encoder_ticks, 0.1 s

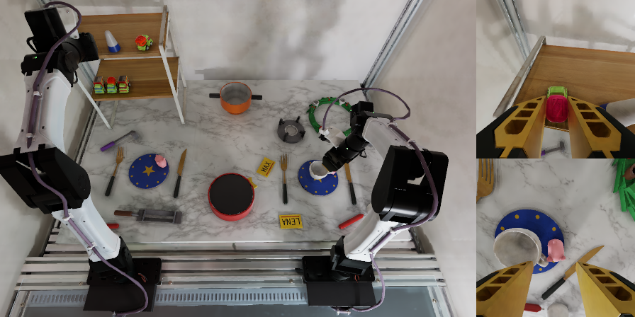R joints -9 100 69 -51 -6 -48, 333 -346 72, 13 9 -99, 62 -78 1, 55. L joints 12 108 113 -30 -1 0, 551 416 362, 89 19 -42, 21 -98 1, 24. Camera -109 -6 850, 50 -1 -86, -1 -100 1
1948,3191,2828,1463,1978,1498,55,2187,3282,3339,1708,2035,2051,24

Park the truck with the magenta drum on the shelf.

1948,3191,2828,1463,1978,1498,56,2187,3282,3338,1708,2035,2051,48
